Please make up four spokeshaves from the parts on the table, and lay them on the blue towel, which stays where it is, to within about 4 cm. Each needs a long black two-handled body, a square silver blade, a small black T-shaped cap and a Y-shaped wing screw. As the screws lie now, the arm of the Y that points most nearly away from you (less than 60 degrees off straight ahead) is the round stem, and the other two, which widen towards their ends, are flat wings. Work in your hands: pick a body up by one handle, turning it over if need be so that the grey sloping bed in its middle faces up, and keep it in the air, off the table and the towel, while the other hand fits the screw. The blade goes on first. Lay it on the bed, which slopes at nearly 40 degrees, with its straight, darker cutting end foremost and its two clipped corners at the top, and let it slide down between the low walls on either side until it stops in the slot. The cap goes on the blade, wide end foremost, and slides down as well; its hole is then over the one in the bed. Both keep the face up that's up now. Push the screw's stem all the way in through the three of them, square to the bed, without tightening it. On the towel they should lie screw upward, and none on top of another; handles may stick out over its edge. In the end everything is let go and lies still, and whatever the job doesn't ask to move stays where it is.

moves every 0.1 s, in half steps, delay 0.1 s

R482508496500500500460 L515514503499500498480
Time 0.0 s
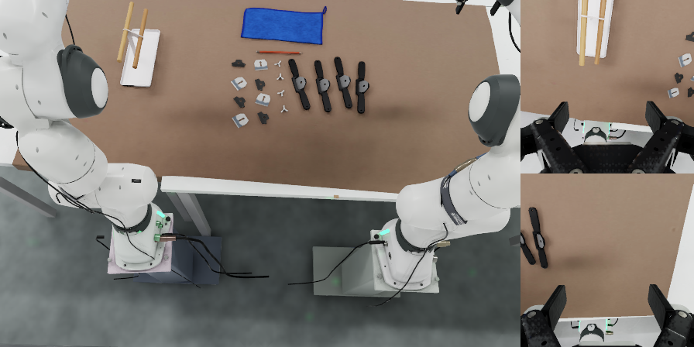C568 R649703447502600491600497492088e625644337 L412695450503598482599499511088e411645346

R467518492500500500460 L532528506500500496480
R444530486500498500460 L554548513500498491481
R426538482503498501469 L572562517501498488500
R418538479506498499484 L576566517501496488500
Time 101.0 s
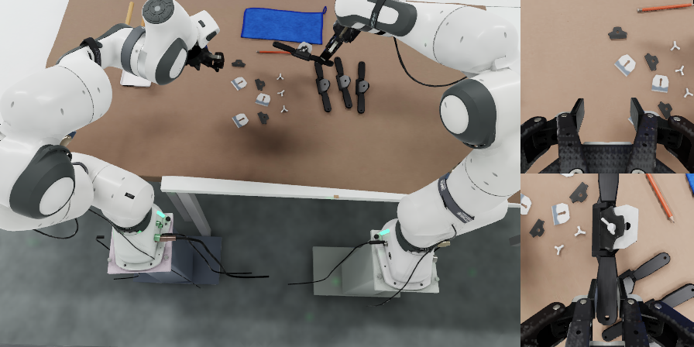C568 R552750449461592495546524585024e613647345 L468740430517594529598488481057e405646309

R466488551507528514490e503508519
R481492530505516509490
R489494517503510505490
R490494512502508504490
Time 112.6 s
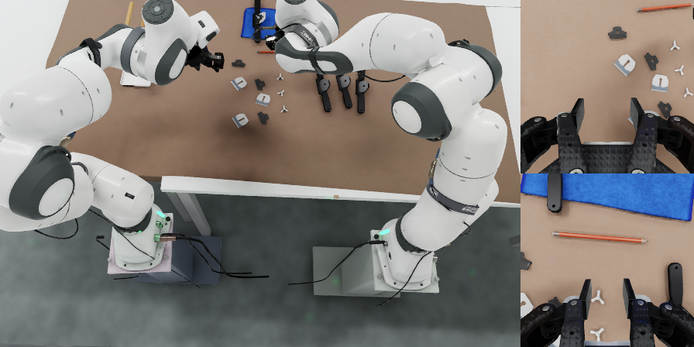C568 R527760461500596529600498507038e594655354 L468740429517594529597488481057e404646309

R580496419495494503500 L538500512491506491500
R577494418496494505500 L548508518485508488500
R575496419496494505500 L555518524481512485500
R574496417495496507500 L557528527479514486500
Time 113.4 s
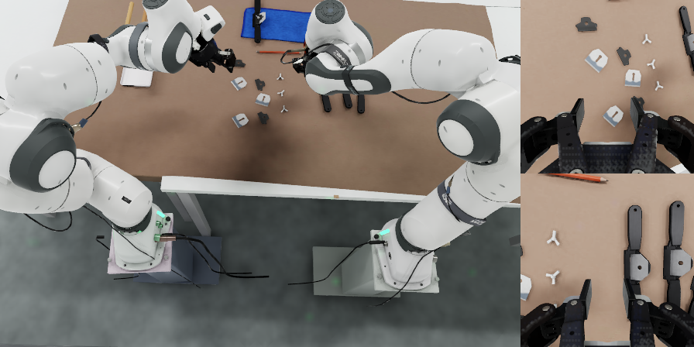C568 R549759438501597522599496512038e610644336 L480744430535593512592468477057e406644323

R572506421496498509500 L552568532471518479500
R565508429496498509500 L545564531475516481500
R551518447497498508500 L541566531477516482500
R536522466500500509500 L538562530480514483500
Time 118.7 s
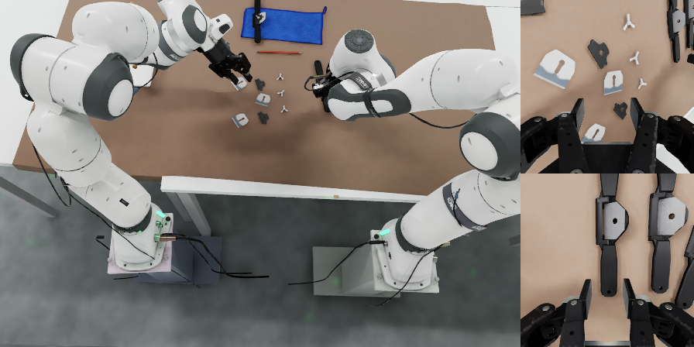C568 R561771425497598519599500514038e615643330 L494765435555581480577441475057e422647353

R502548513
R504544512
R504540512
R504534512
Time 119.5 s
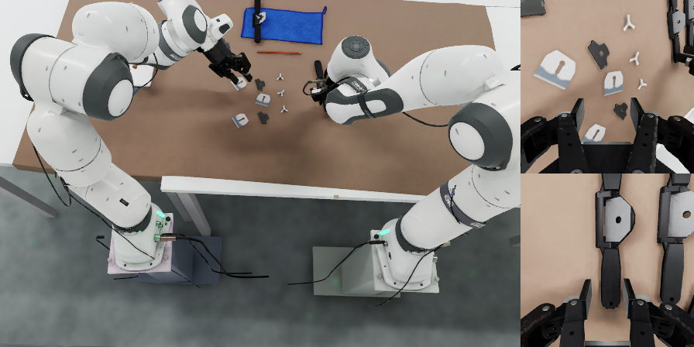C568 R561777426497598519599501515038e612644335 L494765435555581480577441475057e422647353

R505524511
R505520511
R505520511
R505520511
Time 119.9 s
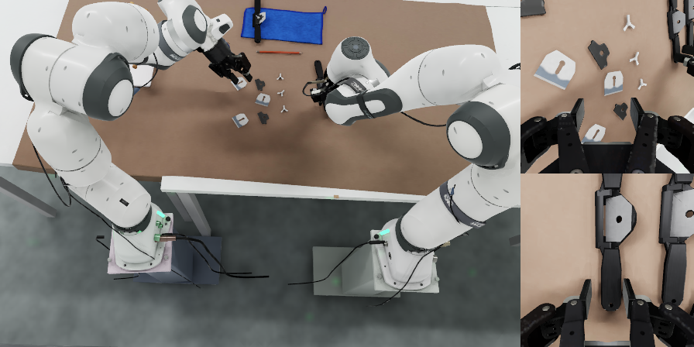C568 R561778426497598519599501515038e612644336 L494765435555581480577441475057e422647353

R505518511
R504514507
R502508504
R499500503
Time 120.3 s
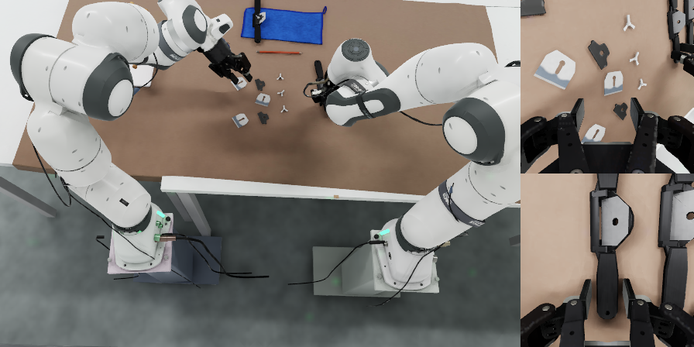C568 R562781427497598519599500514038e611645337 L494765435555581480577441475057e422647353

R496496502
R496496502
R496496502
R498496501
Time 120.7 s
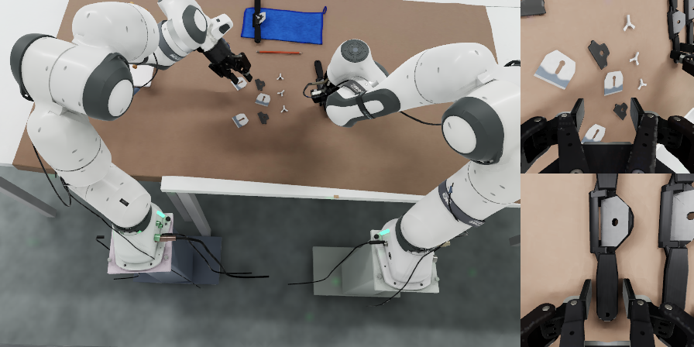C568 R561781427497598520599500514038e611645338 L494765435555581480577441475057e422647353

hold
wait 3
L514506497504500512500
R502498499497502499500 L528510493507500523500
L538514487512502537500
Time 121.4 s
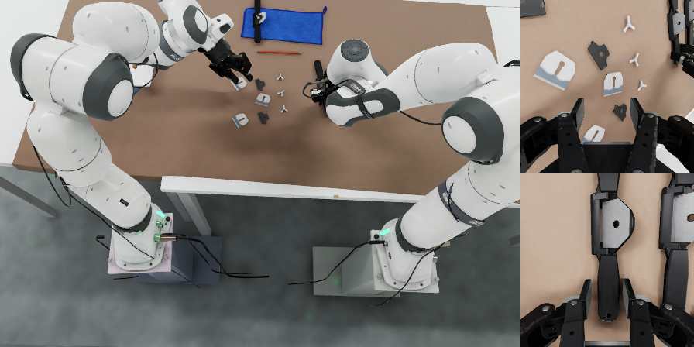C568 R561780427497598520599500514038e611645338 L494765435554582481579443476057e423647353

L544516484516504544500
R501500497498502501462 L544514489517504547500
R501500497500500500462 L541510492519504546500
R498500496500500500464 L538512499517504547500
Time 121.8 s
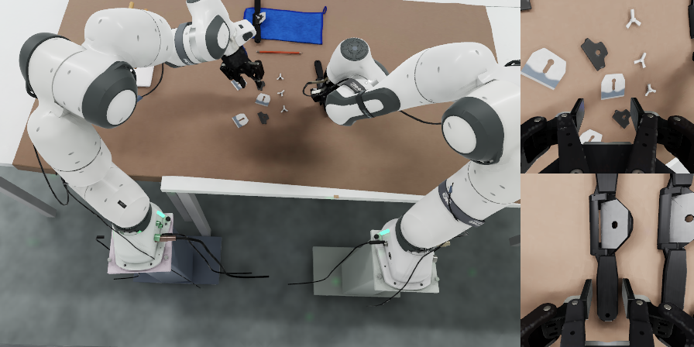C568 R562780428498598519599500514030e611645338 L501767432535593487589463473057e425647351

R498500496500500500477 L538518503517504547500
R498500496500500500476 L535534507518502549500
R501500497500500500476 L535550511517502550500
R501500497 L527564513510502537500
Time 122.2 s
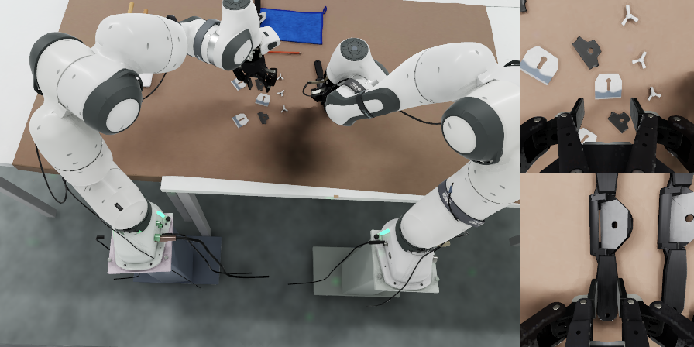C568 R561780428498598519599500513024e611645338 L506768429514599497594486470057e429648351

R501500497 L515566517504504525500
L502562521501504515500
L495548525502502513500
L495538525503502510500
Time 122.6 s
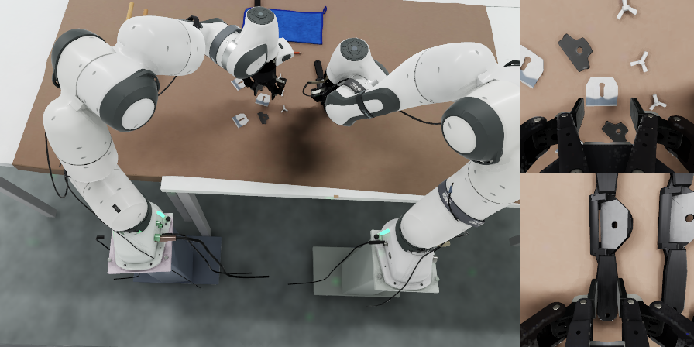C568 R561780428498598519599500513024e611645338 L510775428504600499595496470057e435651354

L495532525503502510500
L495530525502502508500
L495532525504502507500
L495536525504502507500
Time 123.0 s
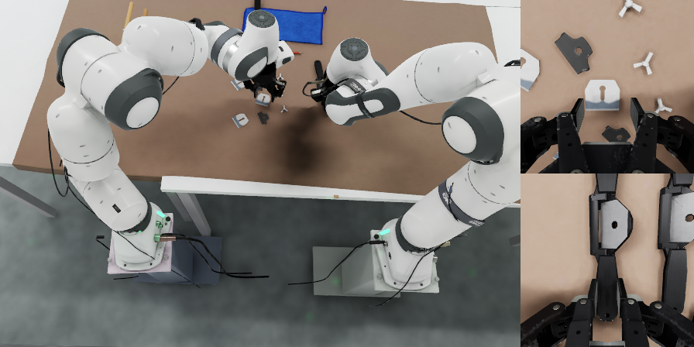C568 R561780428498598519599500513024e611645338 L510778428504600499595496470057e437652356

L494536523504502507500
L493532522502502508500
L492526520502502508500
L492520520502502508500
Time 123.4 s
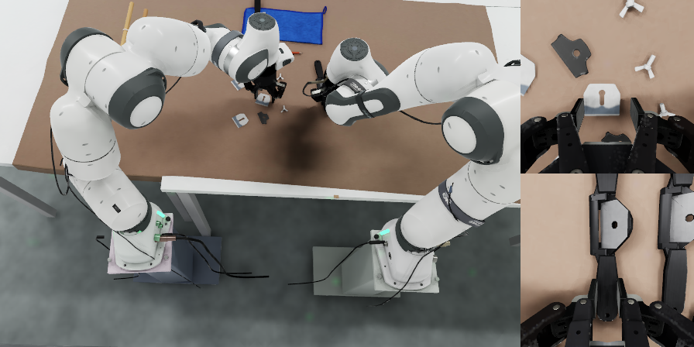C568 R561780428498598519599500513024e611645338 L510781428503600499595496470057e437652357

L493516522504502507500
L493516522504502507500
L493516522504502507500
L495514521501502506500
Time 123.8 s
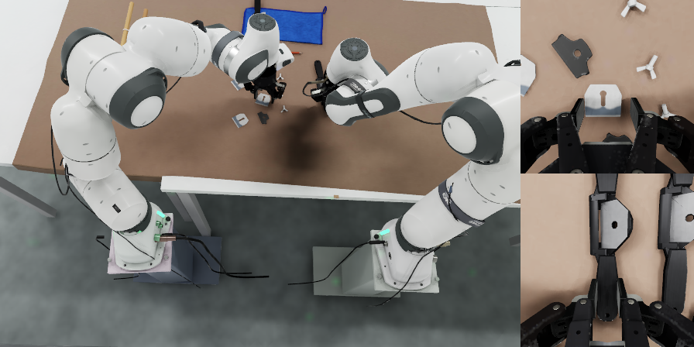C568 R561780428498598519599500513024e611645338 L510781429503600499595497470057e438653357

L499512516
L500508509
hold
L496500497
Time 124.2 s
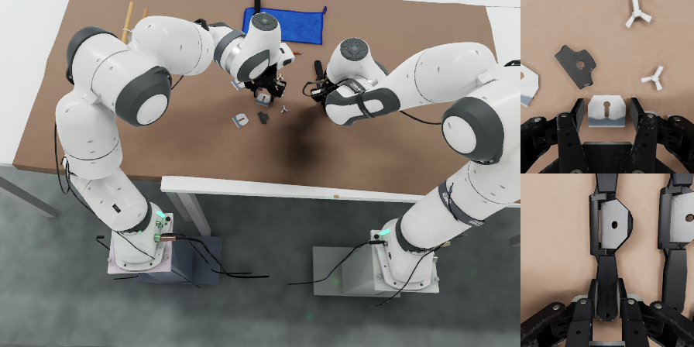C568 R561780428498598519599500513024e611645338 L510783432501600500595499469057e439654359

L495500494
L495500494
L495500494
L497500495
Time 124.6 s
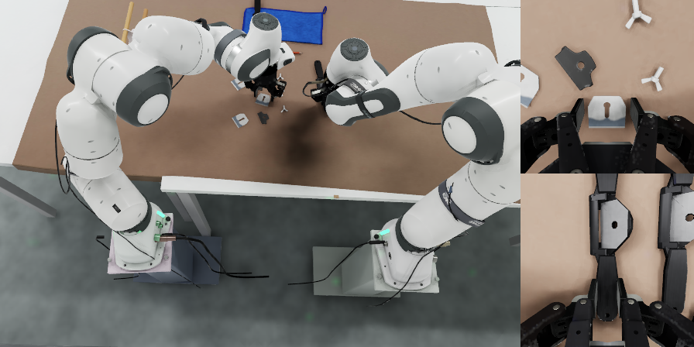C568 R561780427498598519599500513024e611645338 L510783432501600500595500469057e440654359

L497500495
L498500496
R500488500 L498500496500502500460
R500476500 L498500496500502500460
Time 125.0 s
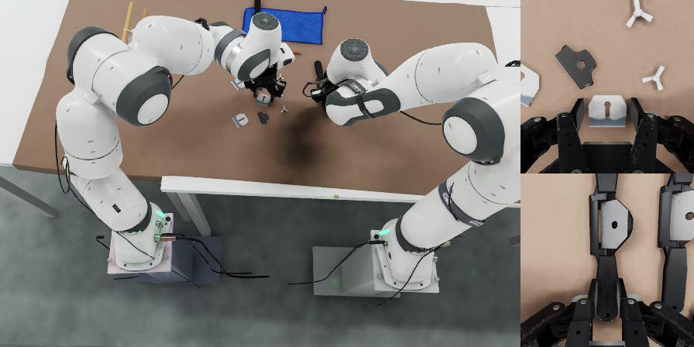C568 R562780427498598519599500513024e611644337 L509783432500600500595500469057e440654359

R498450501 L498500496500502500460
R497424504 L501504493500502500460
R496404506503486501490 L501502493500502500460
R497394508504470503490 L501502493500500500460
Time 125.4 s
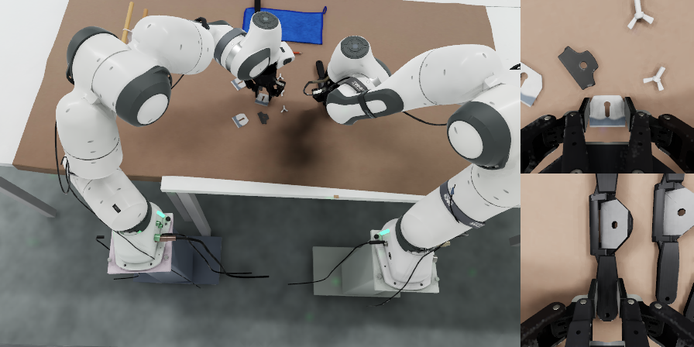C568 R563776426499598518599498514024e613644334 L509782432500600500595500469044e439654359

R501398506505458502490 L501502493
R504408503504450503490 L501502493
R510422497504448503490 L501502493
R513432491504448503490 L501502493
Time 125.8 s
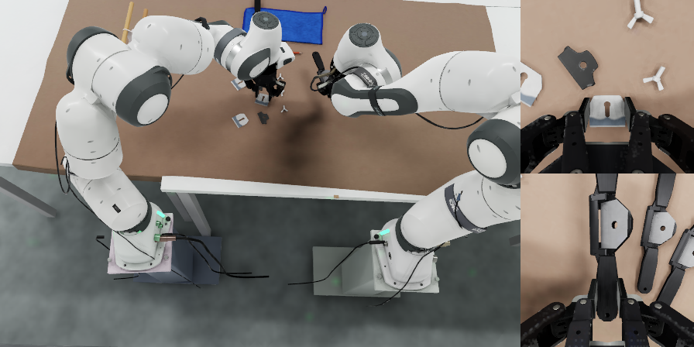C568 R564764425498598520595496532024e619642325 L509782432500600500595500469044e439654359

R517438485505448504490 L501502493
R517442480503446505490 L499502494
R521446476503446505490 L499502494
R522448473503446505490 L499502494
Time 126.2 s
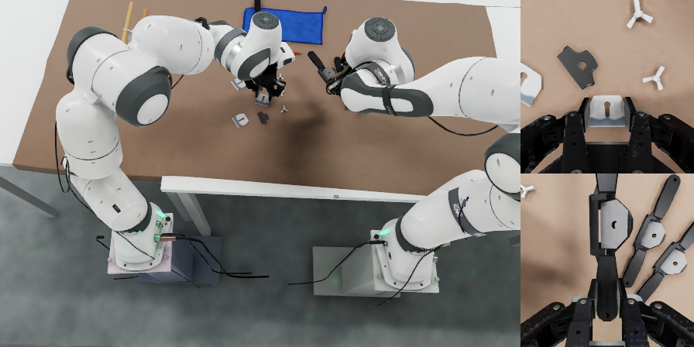C568 R569756423494598520581493558024e625642317 L509782432500600500595500469044e439654359

R526452471503446505490 L499502494
R527454468504446507490 L499502494
R515462477502460508490 L499502494
R511466477503464510490 L500502496
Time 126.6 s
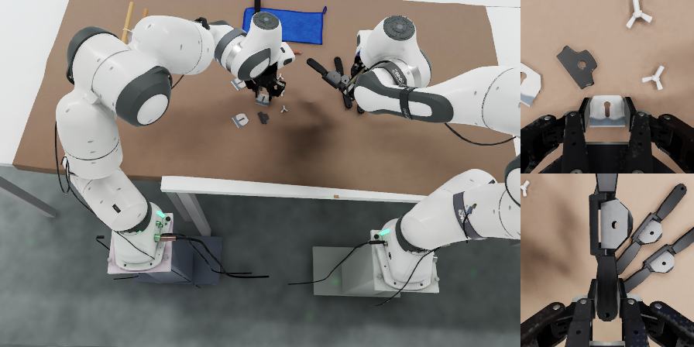C568 R576752419492598519565491575024e632643310 L509782432500600500595500469044e440654359

R508470480502468508490 L498502496
R509472482502468508490 L498502496
R506472486502472508490 L498502496
R503472489502476508490 L498502496
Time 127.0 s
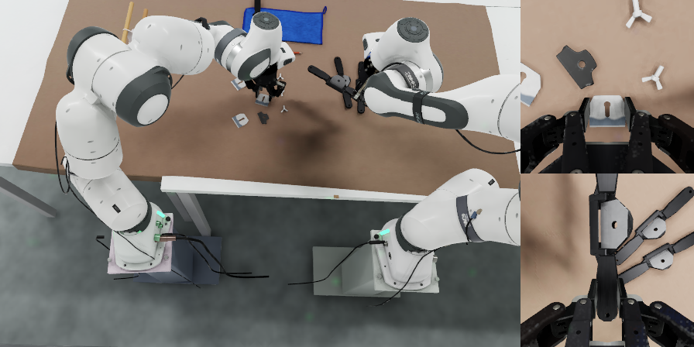C568 R579751416490598518556491582024e637644306 L509782432500600500595500469044e440654359

R502472490502480508490 L498502496
R501472493504480507490 L498502496
R502472495504480507490 L498502496
R502472495504480507490 L498502496
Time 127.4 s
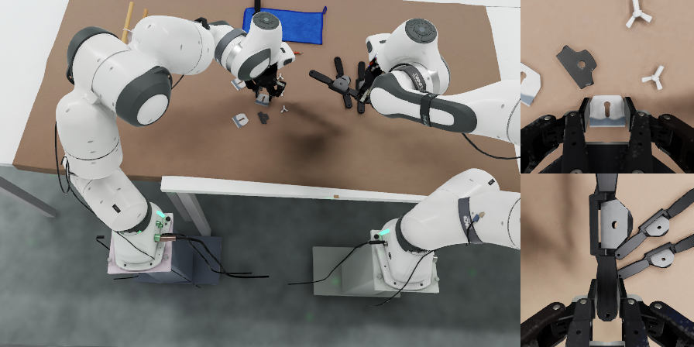C568 R581750413488598517548491587024e640645302 L509782432500600500595500469044e440654359

R501474497504484507490 L498502496
R496476502504488507490 L498502496
R493478504504492507490 L498502496
R492478506504492507490 L498502496
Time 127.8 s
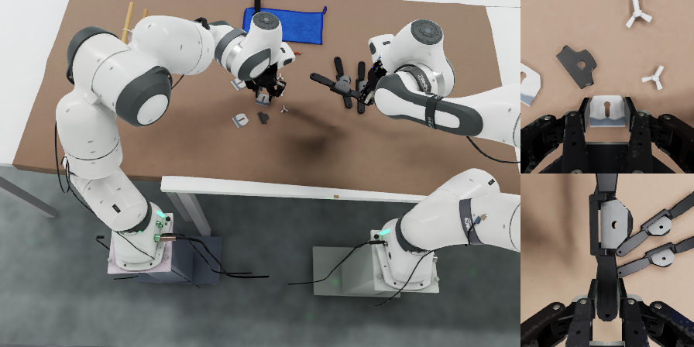C568 R582749412487598517546491589024e641646301 L509782432500600500595500469044e440654359

R491478509504492507490 L498502496
R491478509504492507490 L498502496
R491480509501494506490 L498502496
R491484509 L498502496
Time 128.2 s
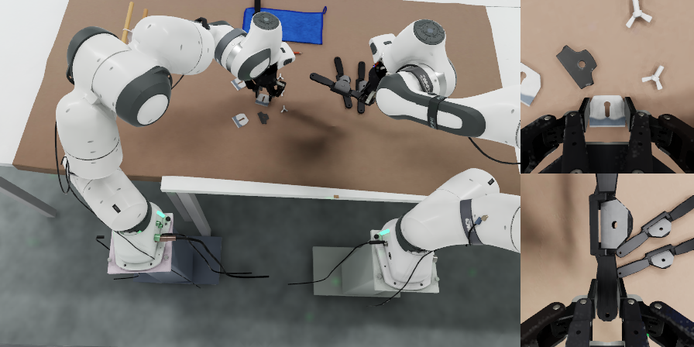C568 R582748412486597517543490590024e642646300 L509782432500600500595500469044e440654359

R492488506 L498502496
R494494505 L498502496
R495498503 L498502496
L498502496
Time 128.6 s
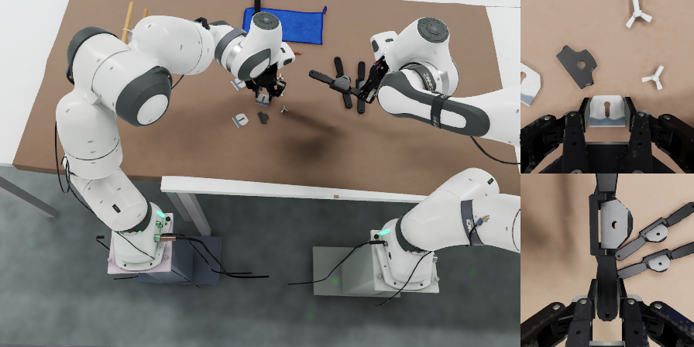C568 R581746413483597518542491590024e644647300 L509782432500600500595500469044e440654359

L498502496
L498502496
R499504503 L498502496
R499504503 L498502496
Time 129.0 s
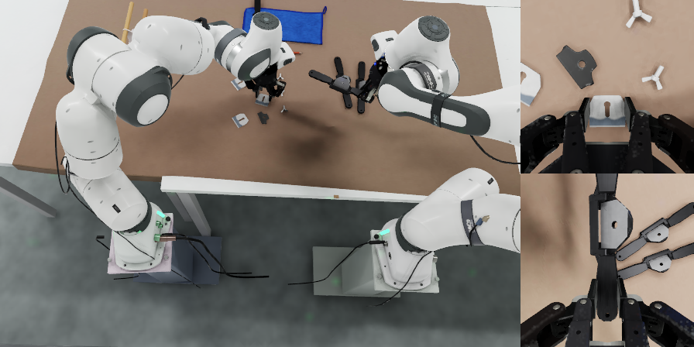C568 R581746413483597517543491590024e644647300 L509782432500600500595500469044e440654359

R500504504 L498502496
R500504504 L498502496
R500504504 L498502496
R499504503 L498502496
L498502496
L498502496
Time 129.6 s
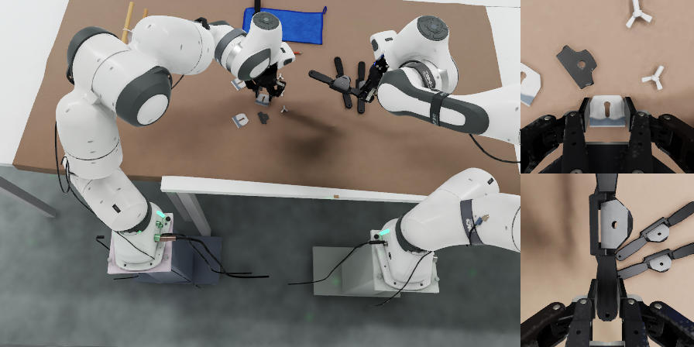C568 R581747413484597517543492590024e643646301 L509782432500600500595500469044e440654359

L498502496
L498502496
L498502496
L498482496
L498462496
L498422496509502495490
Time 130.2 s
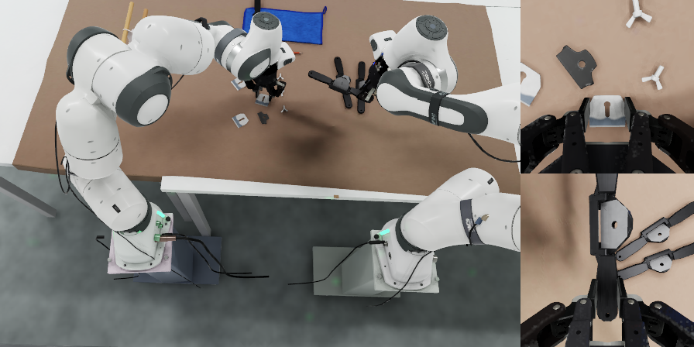C568 R581747413484597517542492590024e643646301 L509782431500600500595500469044e439654358

L500382500517504494490
L504344500528504488490
L504324494533506485490
L515322486536506482490
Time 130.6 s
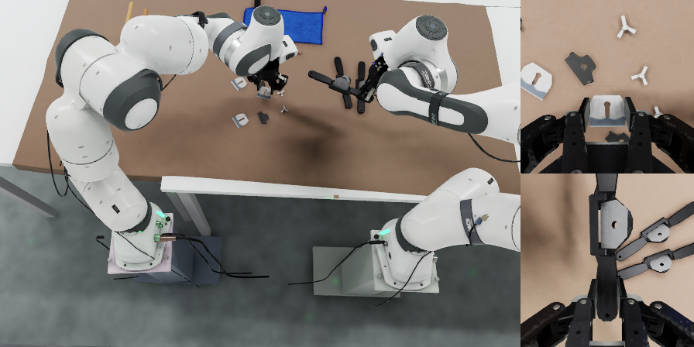C568 R581747413484597517542492590024e643646301 L512767433502599510594501467044e433650352

L528330479539506480490
L554348474541508479490
L578364472544508480490
L586394474539508480490
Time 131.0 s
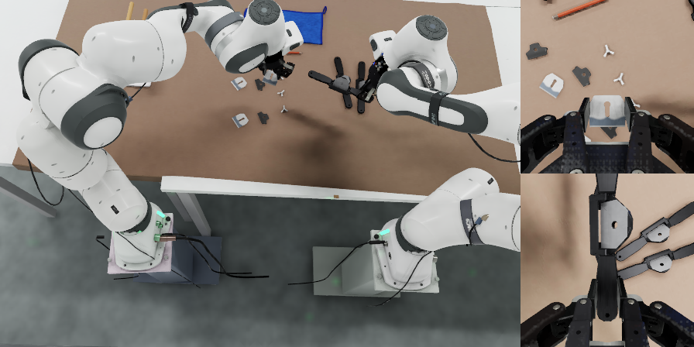C568 R581747413484597517542492590024e643646301 L518744430510595529593501464044e424645342

L587416476534506483490
L583430482530506485490
L557448493520504487490
L563452495520504487490
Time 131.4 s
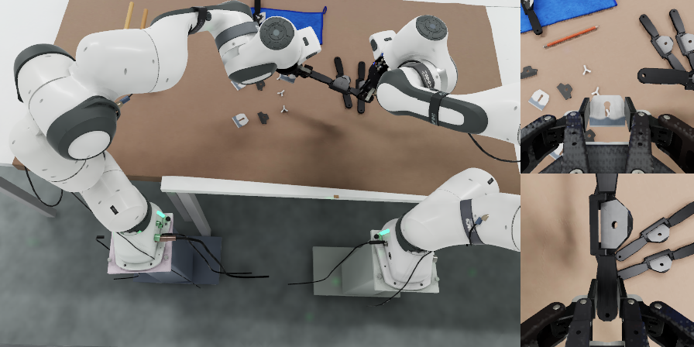C568 R581747413484597517542492590024e643646301 L530737425516589542592501461044e423644338

L572454497522504486490
L590456492527504486490
L577466497519504488490
L585480499517504489490
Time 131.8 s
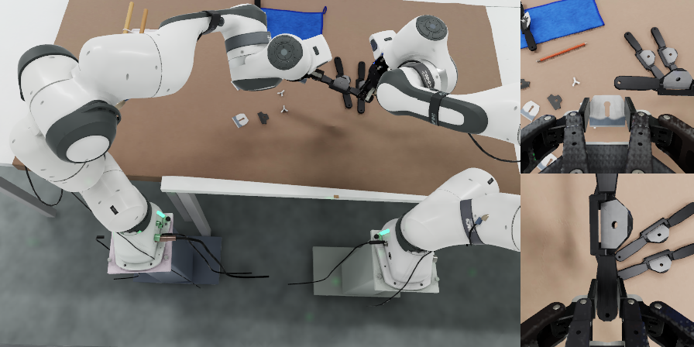C568 R581747413484597517542491590024e643646301 L538733422521583551592502460044e424645338

L593490506517506489490
L607496508519506488490
L590496508513504491490
L587502512509502491490
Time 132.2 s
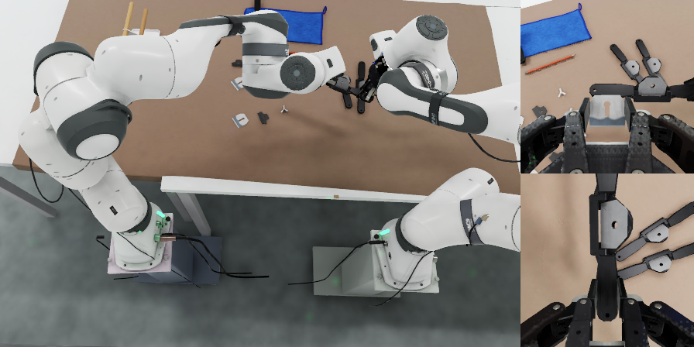C568 R581747413484597517543491590024e643646301 L548733420525578558591502458044e429646340

L582504519507502492490
L576504522508502494490
L572502522506500495490
L565502521504500495490
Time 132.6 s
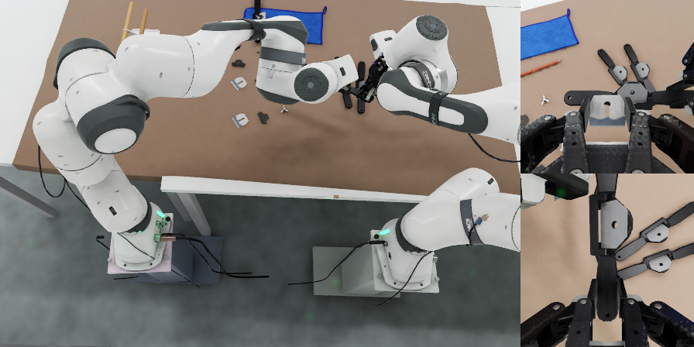C568 R581747413484597517543491590024e643646301 L558737419527575560590502457044e436649345

L556498521
L545494522
L538490521
L531486520
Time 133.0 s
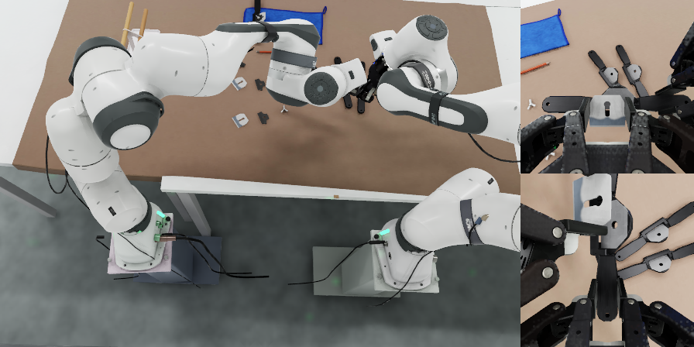C568 R581747413484597517543491590024e643646301 L564740420528575560590501456044e441651348

L528486519
L528486519
L528488519
L528488519
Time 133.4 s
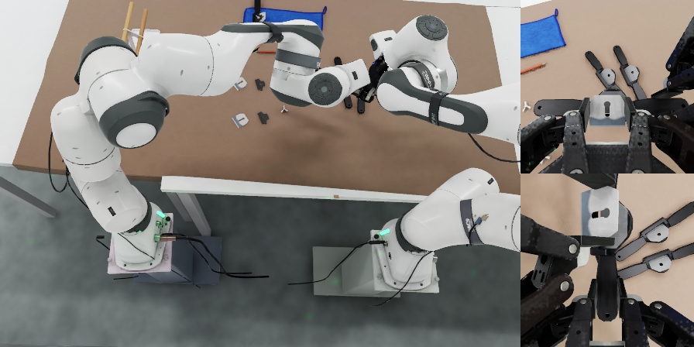C568 R581747413484597517543491590024e643646301 L566741420528575560590501456044e443652349

L523486518
L518484518
L515480517
L514478518
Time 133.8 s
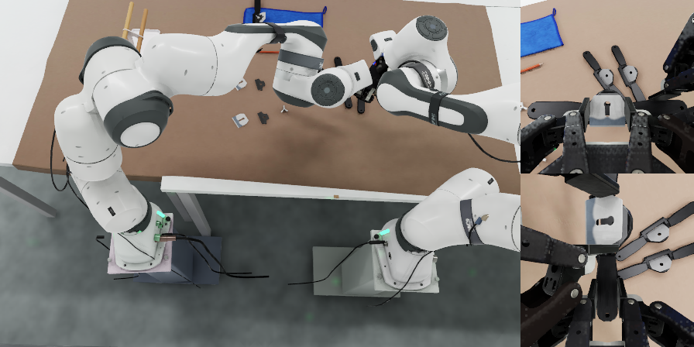C568 R581747413484597517543491590024e643646301 L567742421528575560590501456044e444653349

L514478518
L512482514
L507492510
L505498506
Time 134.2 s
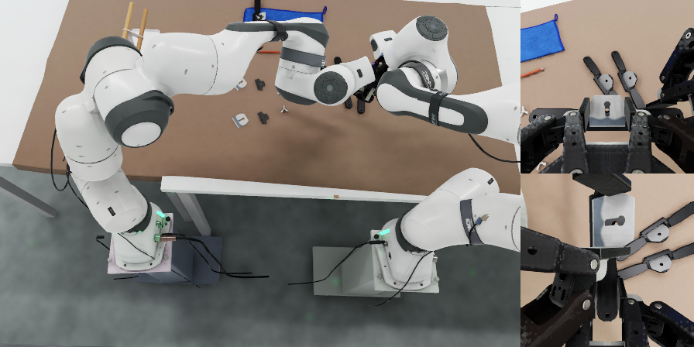C568 R581747413484597517543491590024e643646301 L569739422528574562590501457044e445653350

L502502504
hold
hold
L496500500
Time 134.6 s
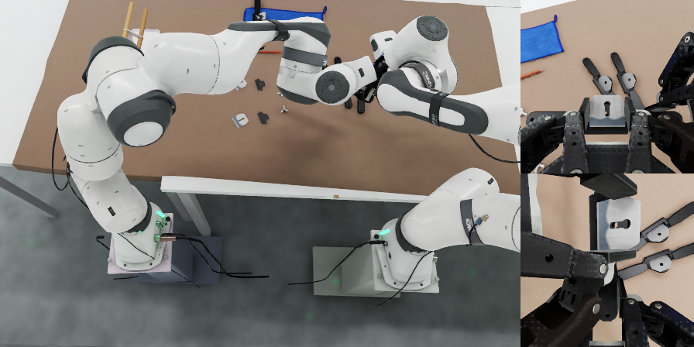C568 R581747413483597517543491590024e643646301 L569739423528574561590501457044e445654350

L496498500
hold
hold
hold
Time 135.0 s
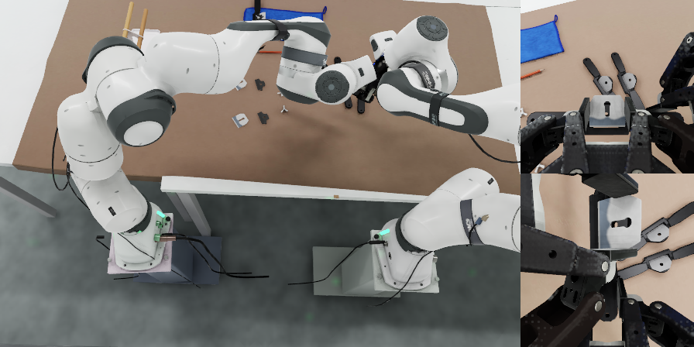C568 R581747413483597517543491590024e643646301 L569739423528574562590501457044e445654350

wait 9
L498502501
L499504503
L498506505
L501508506
L502510508
L505512509
L506512508
L507512505
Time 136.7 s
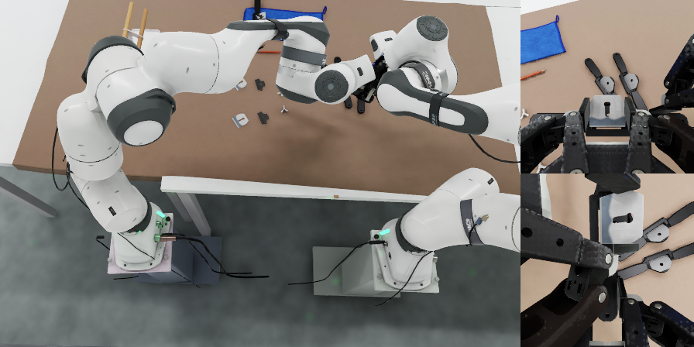C568 R581747413483597517543491590024e643646301 L568740424528574562590502457044e445654351

L509512504
L508510503
L509510504
L509510504
L509510504
L508510503
L506506504
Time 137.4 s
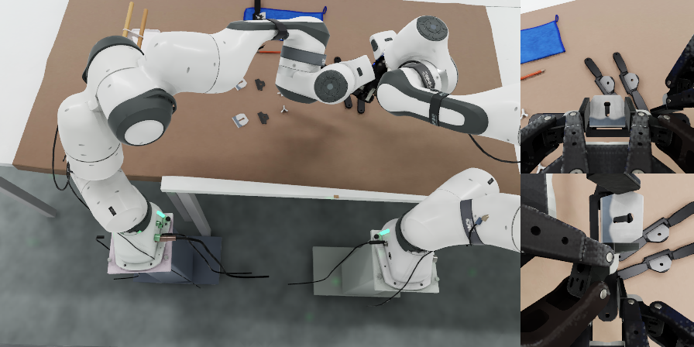C568 R581747413483597517543491590024e643646301 L569741424528574561590502457044e445654351

L506502504
L505498504
L505496504
L504496503
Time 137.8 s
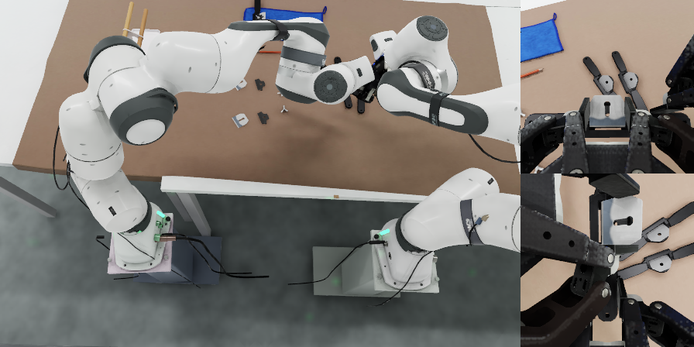C568 R581747413483597517543491590024e643646301 L569741424528574561590501457044e446654351

L503498501
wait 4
L501500497
L501500497
hold
hold
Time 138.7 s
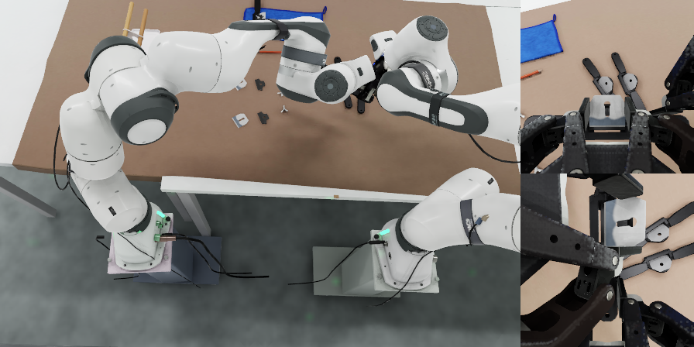C568 R581747413483597517543491590024e643646301 L570741424529574561590501457044e446654351

hold
hold
hold
L498500501499500498514
L500500500499500498510
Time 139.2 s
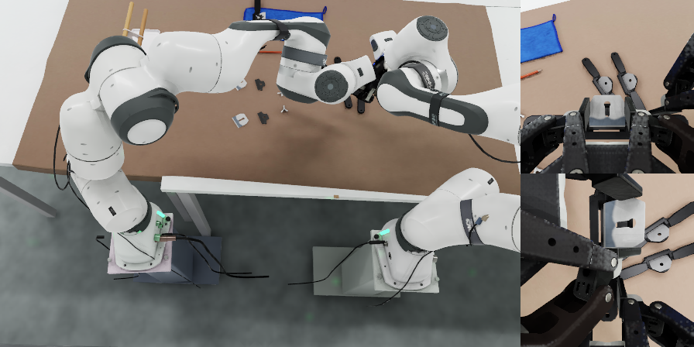C568 R581747413483597517543491590024e643646301 L570741424529574561590501457044e446654351

L500500500500500500510
L500500500500500500505
hold
hold
